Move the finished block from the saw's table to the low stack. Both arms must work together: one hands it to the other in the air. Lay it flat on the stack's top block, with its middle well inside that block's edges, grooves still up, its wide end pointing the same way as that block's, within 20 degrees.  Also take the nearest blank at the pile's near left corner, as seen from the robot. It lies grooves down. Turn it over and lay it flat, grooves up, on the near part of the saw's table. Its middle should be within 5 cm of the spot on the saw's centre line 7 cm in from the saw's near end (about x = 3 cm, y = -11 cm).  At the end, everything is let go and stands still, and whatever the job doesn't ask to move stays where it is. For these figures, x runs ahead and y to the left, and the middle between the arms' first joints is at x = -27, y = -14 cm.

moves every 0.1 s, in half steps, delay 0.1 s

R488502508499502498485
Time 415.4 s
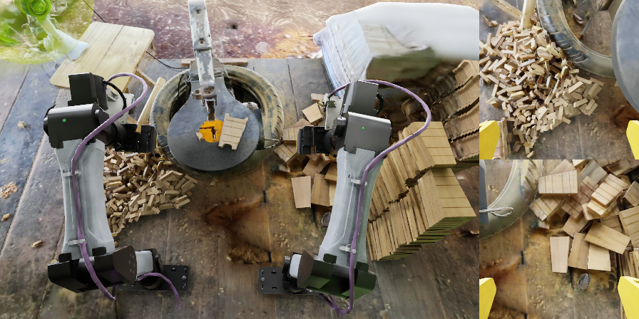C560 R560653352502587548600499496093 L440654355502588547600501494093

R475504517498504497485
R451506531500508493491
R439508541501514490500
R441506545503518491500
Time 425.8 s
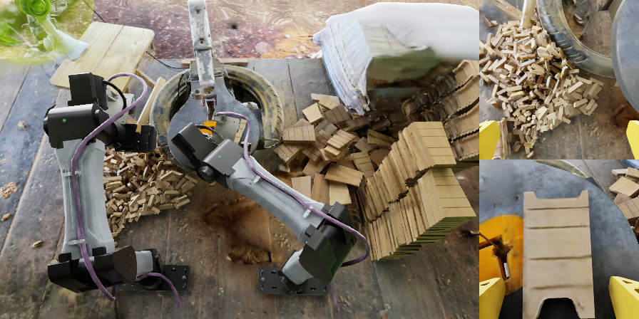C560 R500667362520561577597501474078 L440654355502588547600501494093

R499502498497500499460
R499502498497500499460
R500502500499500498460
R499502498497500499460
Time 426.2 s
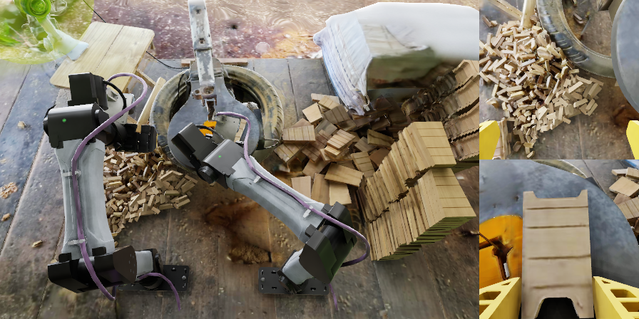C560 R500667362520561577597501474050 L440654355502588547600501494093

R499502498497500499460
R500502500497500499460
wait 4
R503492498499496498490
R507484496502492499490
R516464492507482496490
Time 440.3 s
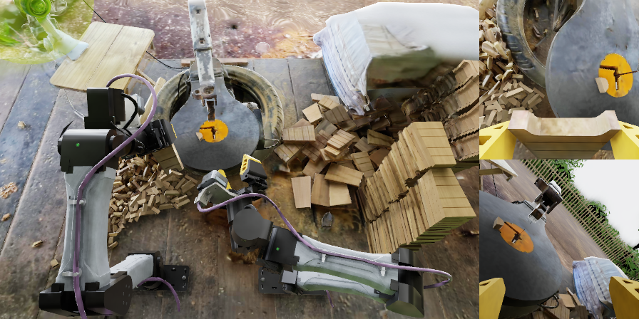C560 R503650336486498599569428508078 L457650353523578558592464512066

R542494573478522496500 L431578465472512523490
R528492553483514499500 L452568467475512517490
R534500547479514502500 L454566471471512515490
R544506545475516502500 L446568476468508517490
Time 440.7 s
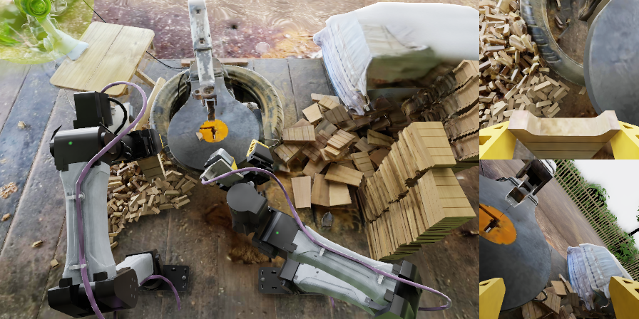C560 R508650346496507600566425508078 L448657351516584552596475512066

R561500555474522505500 L431576479463504517490
R568498548474524508500 L425578481461504517490
R564506539473522511500 L422578480458502516490
R563510533473522511500 L422576480458502516490
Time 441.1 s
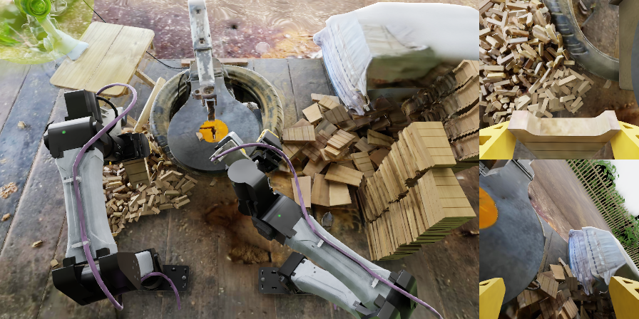C560 R517652354506521598566426512078 L437665351508591541598485514066

R548504521481518511500 L445556479467502512490
R549504515482518512500 L444550475468504510490
R555502514482520512500 L439548471466504511490
R569498516480526513500 L424556469461502510490
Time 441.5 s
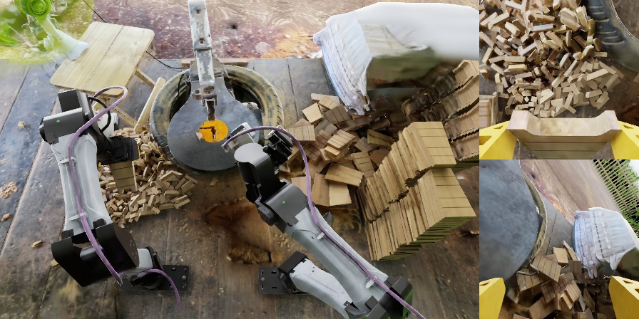C560 R524655358513533593568429516078 L427673352503596528599493515066

R552494513486522512500 L444546470467502508490
R549496505486522514500 L445542465466502506490
R553500503484522516500 L442540460465504505490
R567498503482528517500 L429550456459504503490
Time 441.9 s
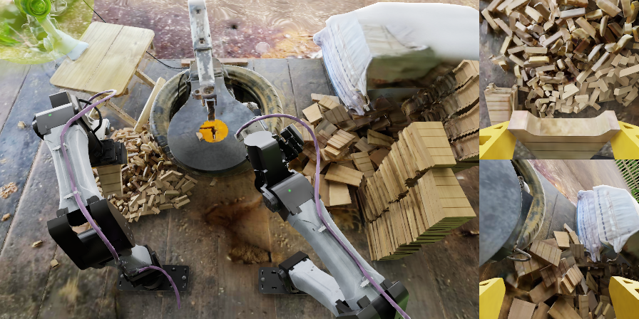C560 R532657359520544588573433517078 L417680351498599516599500516066

R554494502489524512500 L447544456464502500490
R548498497487522513500 L453544447463506498490
R549504494487524516500 L452540443462506497490
R559504494485528517500 L440548436456506496490
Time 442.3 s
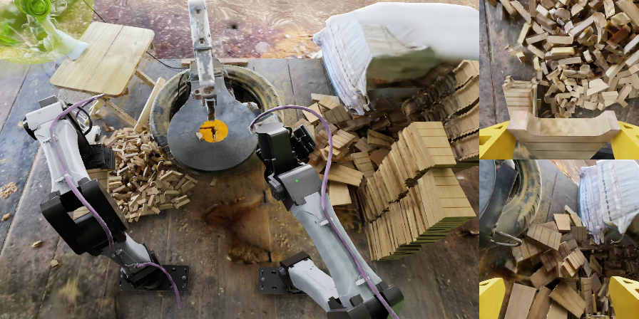C560 R539659360525552582577438516078 L408686349495600505599504515066

R545498496490524514500 L457540442461504495490
R535516495492520513500 L462542436460506491490
R531532496490520514500 L460538430459508489490
R537548497487522513500 L450546422455508487490
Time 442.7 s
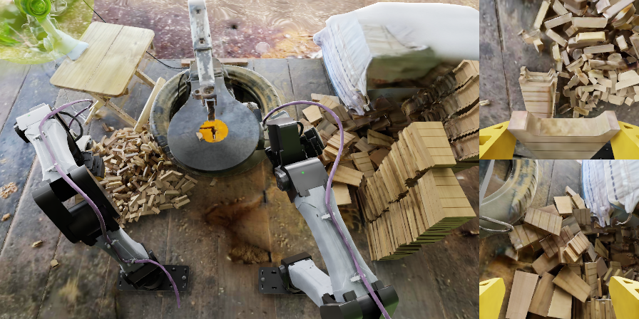C560 R545662359529560574582445513078 L397693345495599491599507513066

R529546497489520509500 L467538429459506486490
R524564493487518509500 L479540432462508487490
R523574492488518511500 L487540437467508486490
R528586491486520512500 L485550435466508485490
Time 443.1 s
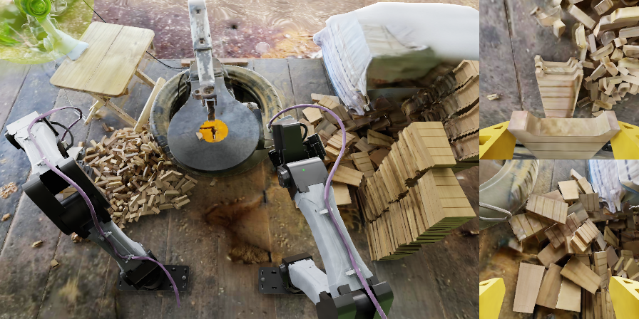C560 R548670358530567568586450512078 L389699339496598479599506510066

R523562499492518510500 L490546439468504485490
R521556503497520509500 L500544450474504486490
R521556503499520510500 L510540457479504487490
R526572495496522512500 L515542458481502486490
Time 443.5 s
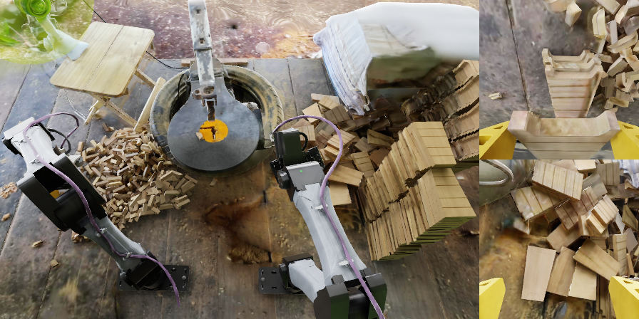C560 R550683354530575559588454513078 L385704336497596473600505508066

R523556499497520509500 L515540458481502486490
R521554498499520510500 L517532460482500488490
R520556494499520510500 L517522460482500488490
R523572484496524512500 L518518462482500488490
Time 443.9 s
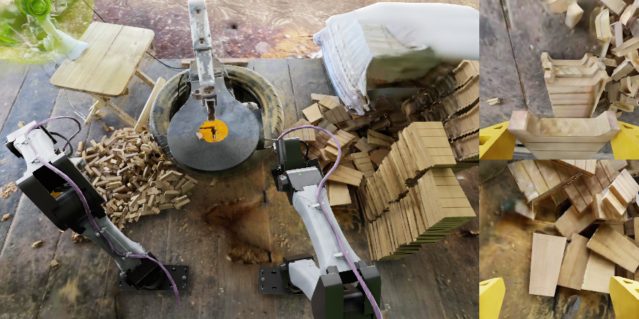C560 R552694352530580552591459510078 L385707336497596472600505507066

R522554490497520509500 L519516461482500488490
R520548491498520508500 L519516461482500488490
R519540492500520507500 L519516461482500488490
R518544488500520507500 L519516461481498486490
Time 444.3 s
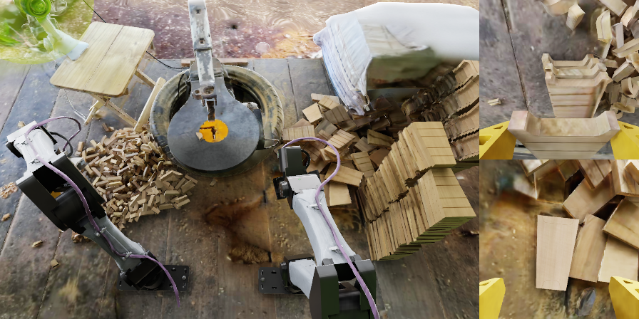C560 R554704347529584545593464507078 L385708336497596472600505507066

R518540488499518506500 L519516461481498486490
R518532491501516504500 L519514463482498488490
R517522496502516503500 L520510465483500490490
R516518499502514503500 L520508465483500490490
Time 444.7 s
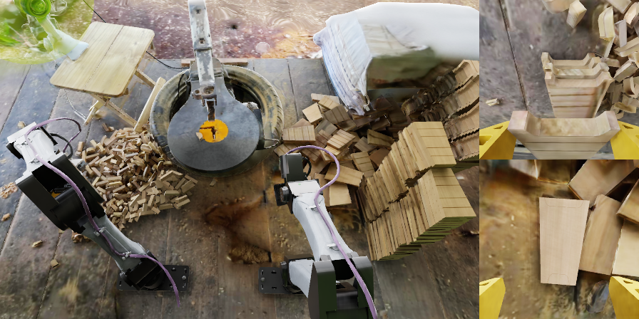C560 R555711344528587541595468504078 L385709335498596471600505507066

R516516499501514502500 L521508467485500488490
R516516499501514502500 L519506468485500488490
R517516496500514500500 L519506468485500488490
R516516494500512500500 L519506468485500488490
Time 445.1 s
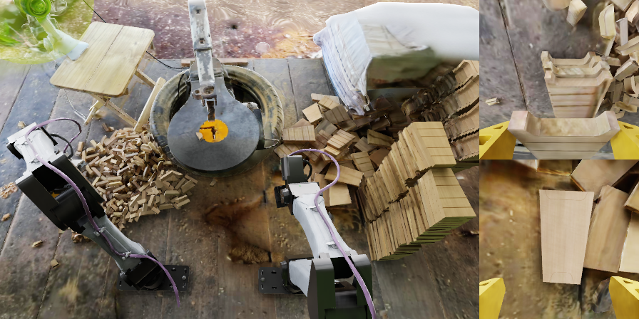C560 R555713343527588539595470502078 L385709335498595470600505507066

R517514496502512499500 L520506469485500488490
R516510499502512499500 L520506469485500488490
R516504502503512498500 L520506469486498490490
R515500504503510498500 L520506469488498489490
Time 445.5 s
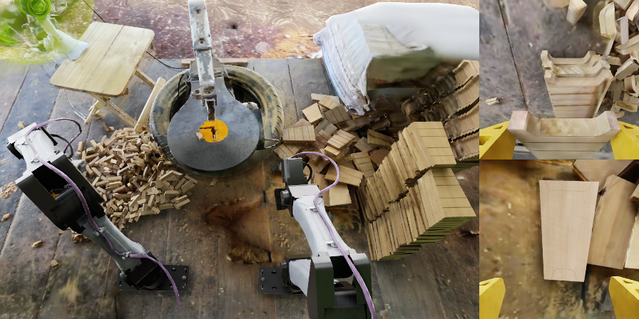C560 R555715341527589538595470501078 L385709335498595470600505506066

R515500504503510498500 L519506471488498489490
R515500504503510498500 L518504473489498491490
R515500504503510498500 L518502476489500491490
R515500504503510498500 L518502476489500491490
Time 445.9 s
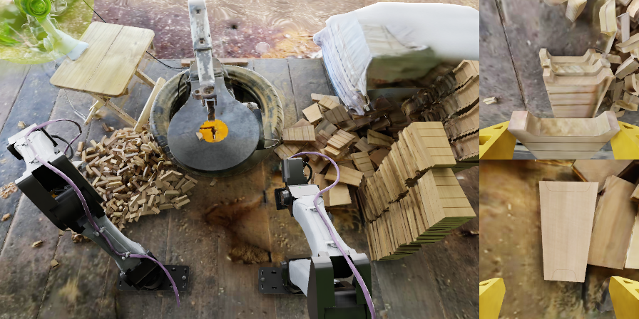C560 R555715342527589538596470501078 L385709334498595469600504507066

R515502504503510498500 L518502476489500491490
R515502504503510498500 L518502476489500491490
R514502503502508499500 L518502476489500491490
R511500502501506497500 L518502476489500491490
R510500501501506497500 L516502477490500492490
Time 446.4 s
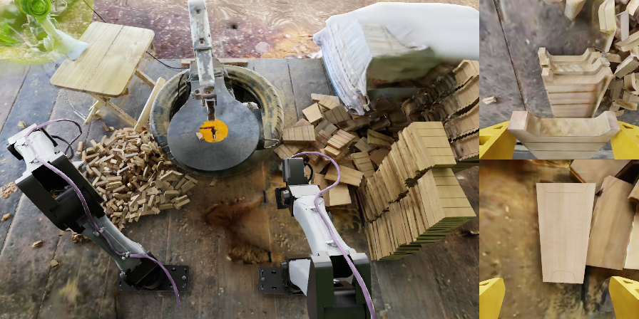C560 R556715342527588538596471499078 L385709334498595469600504507066

R508500502501506497500 L512502482491498494490
R508500502501506497500 L508502490495498496490
R508500502501506497500 L504500495
R508500502 L502502496
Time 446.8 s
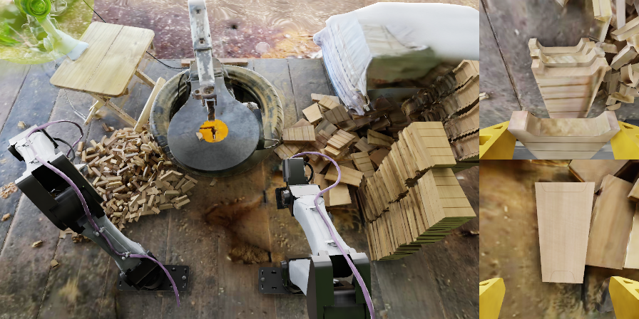C560 R556716342527588538596471499078 L387709331501594466600501506066

R508500502 L502500496
R508498502 L502502496
R508498502 L502502496
R508498502 L502500496
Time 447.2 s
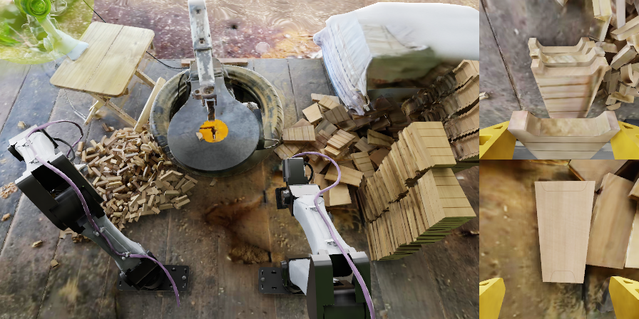C560 R556716342527589537596471498078 L387709331501594465600501506066

R508498502 L502502496
R508498502 L502502496
R508498502
R508498502
R508498502 L502500496
R508498502
R506498501
R504498502
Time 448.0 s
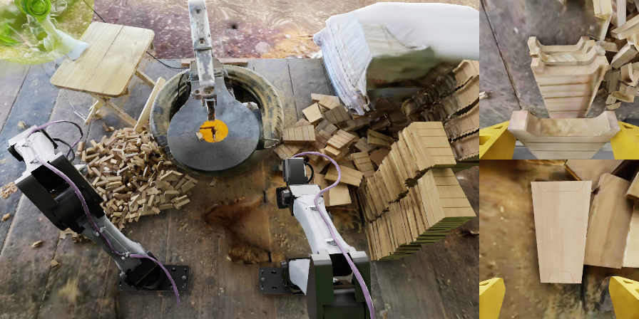C560 R557716342529588537595470497078 L387709331502594465600501507066

hold
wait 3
R506512501502500499491 L503508505
R510526501501500497491 L506516508
R508526497501500497494 L504516507
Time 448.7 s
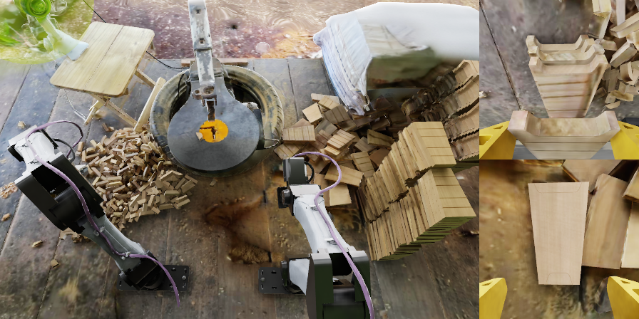C560 R557716342529588538595470496075 L387709331502594465600500507066

R509528496 L503518512
R507524500 L498518516
R510526501 L498520518505498504490
R507526500501494497500 L496522519506498506490
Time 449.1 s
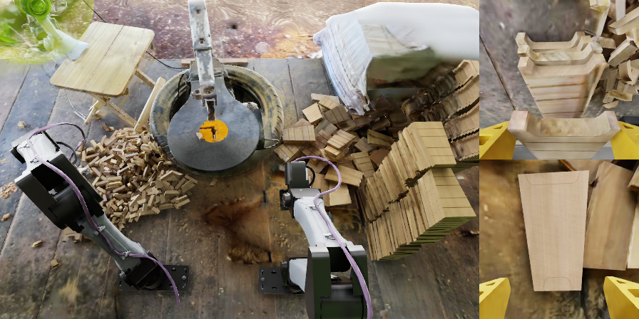C560 R559721342531588537595469493070 L389712329505592462600498507066

R506520501501494497500 L496520522507498507490
R501514502501494497500 L496516522507498507490
R501514502501494497500 L494516523507500507490
R503516501499494498500 L494516523507500507490
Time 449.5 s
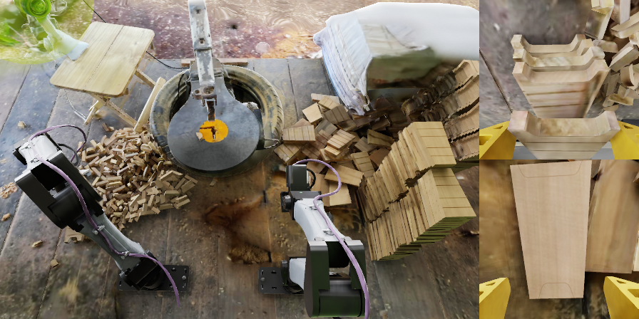C560 R560723341531587537595469493070 L389714329505592461600498508066

R504518499499494498500 L496518522508500504490
R503514498499494498500 L496514522508500504490
R499508498499492498500 L496510522509502506490
R497506499497492499500 L496508522509502506490
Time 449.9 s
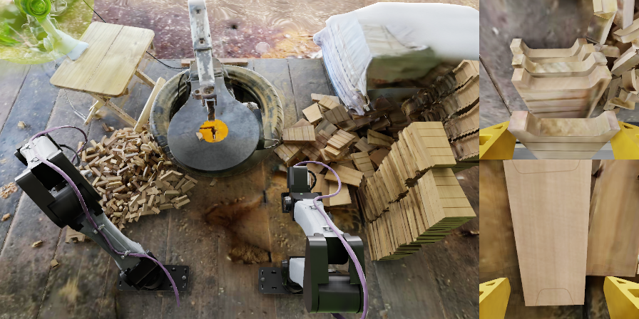C560 R561725342532587538595468492070 L389715329505592461600498509066

R497504499497494499500 L496506522509500506490
R496504498497494499500 L494504523509500506490
R496504498498494501500 L496504522509500506490
R496502498498494501500 L496504522509502506490
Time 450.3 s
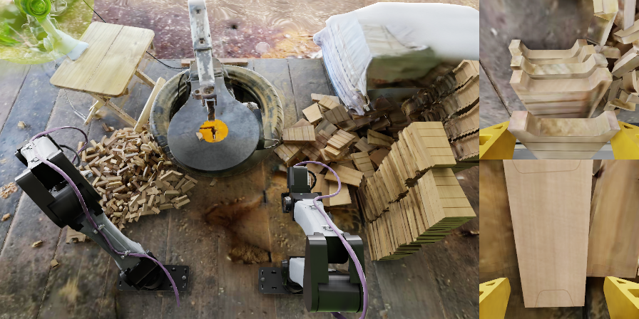C560 R561726342532587538595468493070 L389716329505592461600498509066

R496502498498494501500 L496504522509502506490
R496502498497494499500 L496504522509500506490
R494504499497494499500 L496502522509500506490
R494504499497494499500 L496502522509500506490
R494502499498494501500 L496502522509500506490
R494502499498494501500 L496502522509502506490
R494502499498494501500 L496502522508500504490
R494502499498494501500 L496502519506500506490
R494502499498494501500 L495502518506500506490
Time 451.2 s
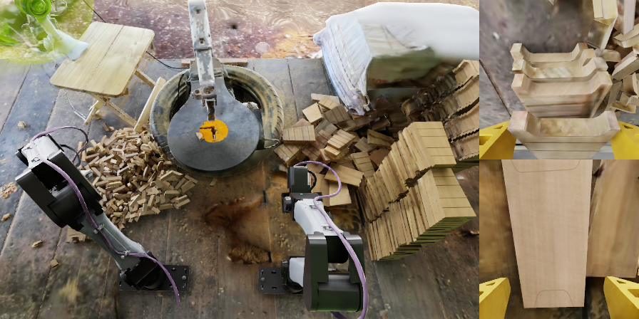C560 R562726342532587537595468493070 L389716330504592462600499508066

R494502499498494501500 L495502518506500506490
R494502499498494501500 L495502518505500504490
R494502499 L496502515505500504490
R494502499 L496502515505500504490
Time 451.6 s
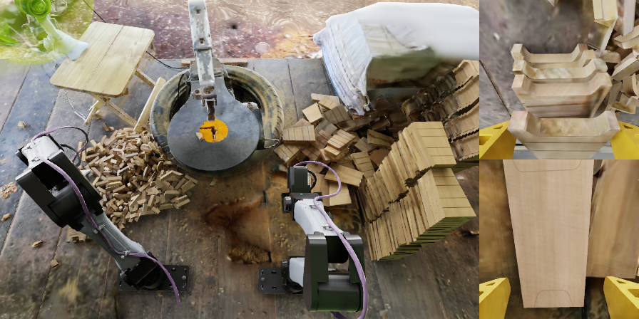C560 R562726342532587537594468494070 L389716330504592462600499508066

R494502499 L496502515505500504490
R494502499 L496502515507500503490
R496502498 L496500515507502503490
L496500515505502504490
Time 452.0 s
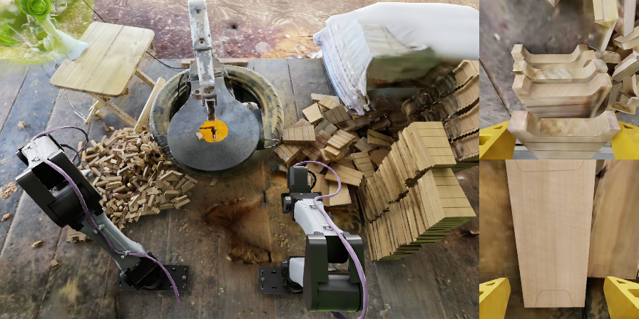C560 R561726342532587537595468495070 L389716330504592462600499509066

L497500514505500504490
L497506514505500504490
L496512512505500504490
L496518512
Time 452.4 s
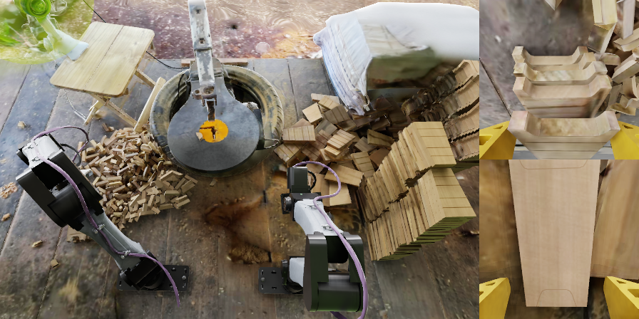C560 R561726341531588537595468496070 L389716331504593463600500508066

L498522511
L499524510
L499524510
L497524509
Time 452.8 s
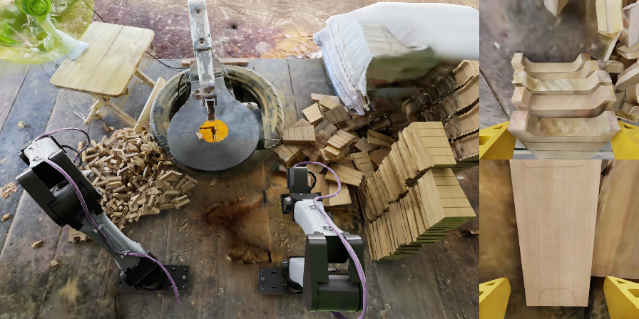C560 R561726341531588537595469496070 L388718331503593463600500508066

L498526511
L500500500500500500490
hold
hold
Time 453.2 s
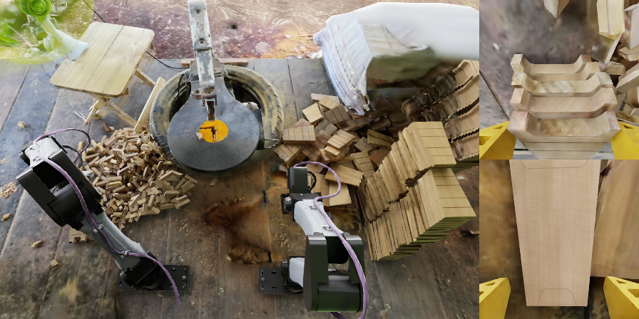C560 R561726341531587537595469496070 L388719331503593463600500508066

hold
R501504502
R503508501
R504512499
R506516501
R506518501
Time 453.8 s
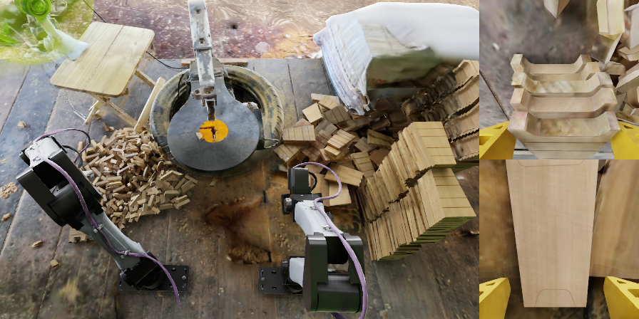C560 R562727341531587538595469495070 L388719331503593463600500508066

R504520502
R504522502
R500500500500500500500
R500500500500500500500
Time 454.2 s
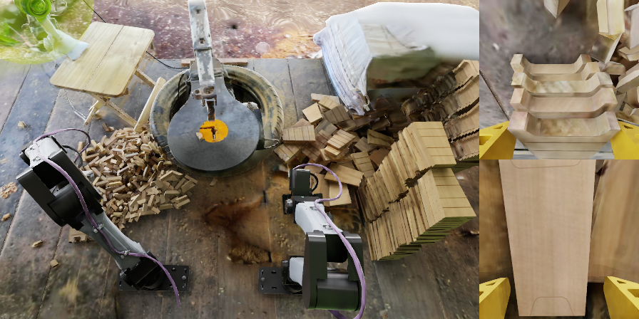C560 R562728342531586540595469494070 L388719331503593463600500508066

hold
R499502496
R499502496497500499494 L500500500500500500517
R499502496497500499494 L500500500500500500517
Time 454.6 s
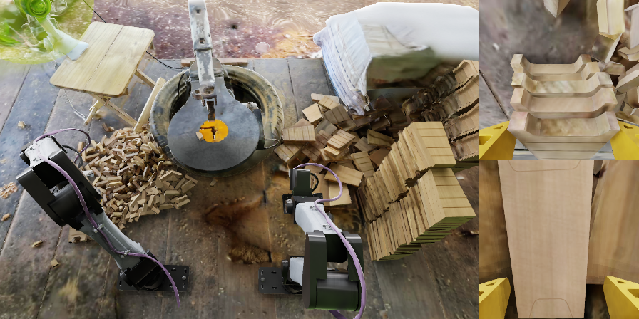C560 R563727342531586540595469494068 L388719331503593463600500508066

R498502497497500499488 L500500500500500500515
R498502497497500499488
R499502496497500499488
R499502496497500499488
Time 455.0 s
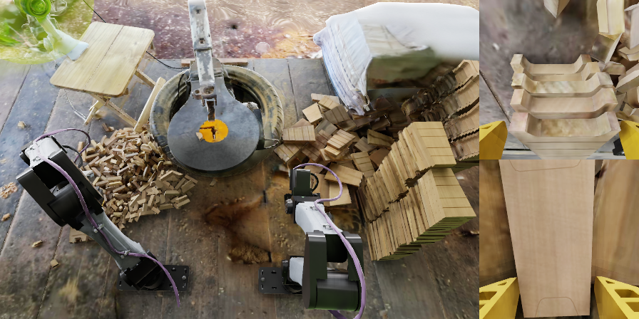C560 R563727342531586540595469494053 L388719331503593463600500508081

R499502496497500499488
R499502496497500499488
R499502496497500499494
R499502496497500499494
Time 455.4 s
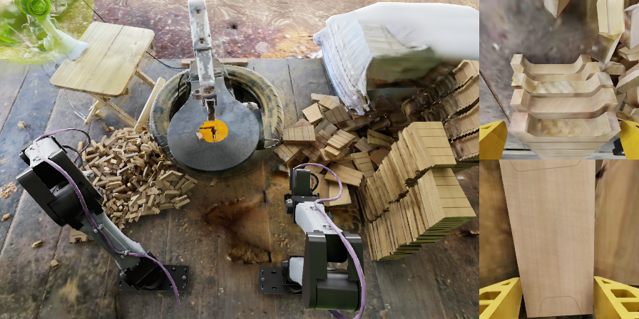C560 R563727342531586540595469494050 L388719331503593463600500508081

R499502496497500499494
R499502496497500499504
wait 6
R501490497 L500488500
R499476498 L500474500
R496448501501502502500 L507446507504500499500
R496420508 L512418514507498500500
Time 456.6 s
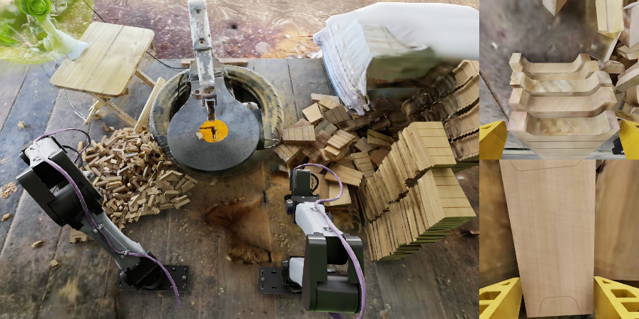C560 R562727340531587538595469495050 L389718330504592462600500508081

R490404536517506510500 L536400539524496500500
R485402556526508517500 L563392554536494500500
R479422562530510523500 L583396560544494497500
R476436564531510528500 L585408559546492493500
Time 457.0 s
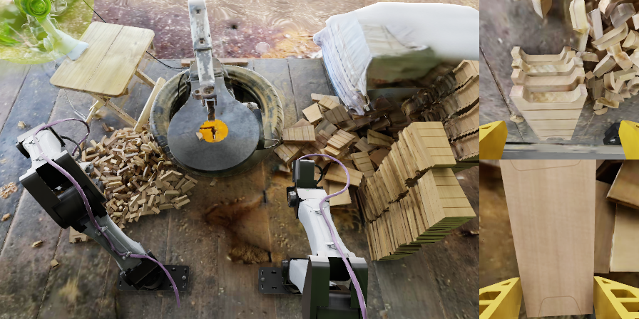C560 R562715344530586542595471491050 L393708335503595469600499508081

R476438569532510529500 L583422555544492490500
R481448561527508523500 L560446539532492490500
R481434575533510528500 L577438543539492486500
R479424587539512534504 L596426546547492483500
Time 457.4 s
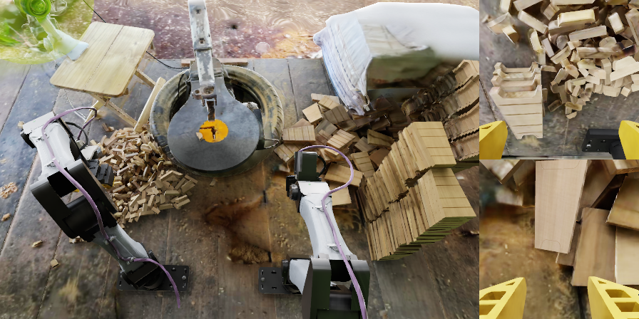C560 R559708350523584549597482486044 L403699342506599485600495509081

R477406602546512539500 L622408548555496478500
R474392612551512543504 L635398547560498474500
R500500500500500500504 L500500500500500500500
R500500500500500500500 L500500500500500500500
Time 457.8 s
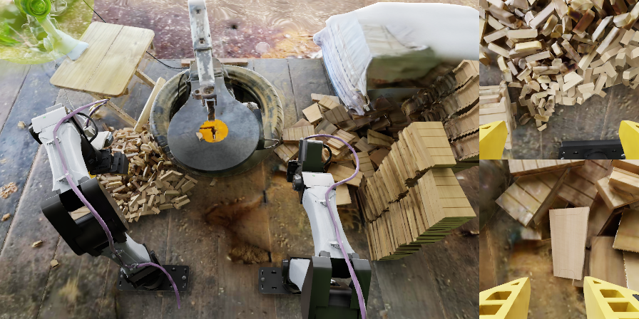C560 R557699358515580558598497479036 L417689348512599506599487506081

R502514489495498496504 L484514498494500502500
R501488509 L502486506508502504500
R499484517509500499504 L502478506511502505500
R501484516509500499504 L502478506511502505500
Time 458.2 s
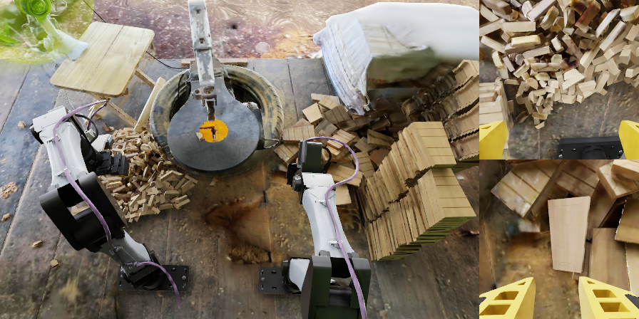C560 R557702356515583554598496479029 L416692347514599499599486509081

R502484518509500499504 L502478506511502505500
R502484518509500499504 L502478506511502505500
R501482516509500499504 L502478506511502505500
R502484518509500499504 L502480506511502505500
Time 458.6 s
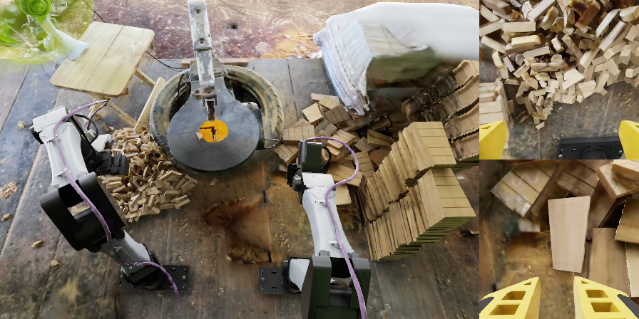C560 R557702356515583554598496479021 L416692347514599500599486509081

R502484518509500499504 L502484506509502503500
R502482518510500501504 L500490507507502503500
R502482518509500499504 L500496507
R501482519509500499504 L500498507
